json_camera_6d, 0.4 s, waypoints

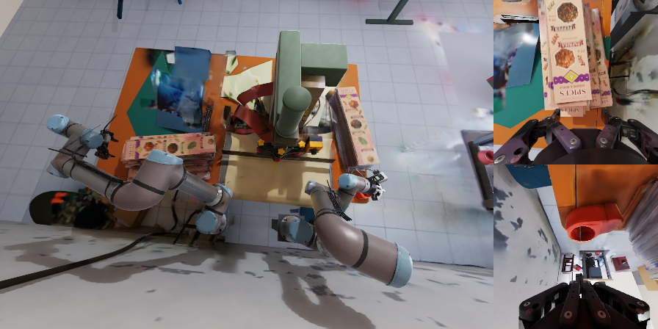R 741 142 979, 88 21 43, 8 -96 28, 1. L -754 -88 1021, 5 26 97, -3 97 -26, 87. Camera 1182, -3 -28 -96
{"right": {"position": [0.741, 0.142, 0.979], "rotation": [-0.468, 0.214, 0.858, 0.084, -0.955, 0.284], "gripper": 0.001}, "left": {"position": [-0.754, -0.088, 1.021], "rotation": [0.999, 0.013, -0.052, -0.026, 0.966, -0.257], "gripper": 0.087}}

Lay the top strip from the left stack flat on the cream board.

{"right": {"position": [0.741, 0.142, 0.979], "rotation": [-0.468, 0.215, 0.857, 0.085, -0.955, 0.285], "gripper": 0.000}, "left": {"position": [-0.769, -0.090, 1.060], "rotation": [0.997, -0.077, -0.012, 0.071, 0.956, -0.285], "gripper": 0.087}}
